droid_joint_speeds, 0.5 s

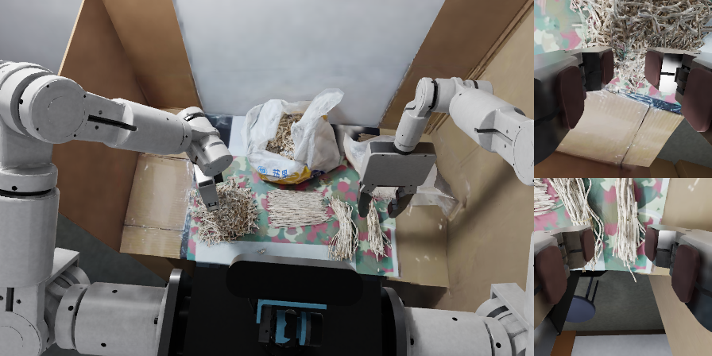R joints 39 99 87 83 8 60 -3, 359 -271 132, -23 -4 -97, 1 -100 4, 70. L joints 145 -97 -118 -99 -145 33 18, 376 210 87, 0 0 -100, -95 -30 0, 46. Camera -27 34 1266, 38 1 -93, 8 -100 2

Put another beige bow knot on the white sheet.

[0.00, 0.00, 0.00, 0.00, 0.00, 0.00, 0.00, 0.31, 0.00, 0.00, 0.00, 0.00, 0.00, 0.00, 0.00, 0.48]
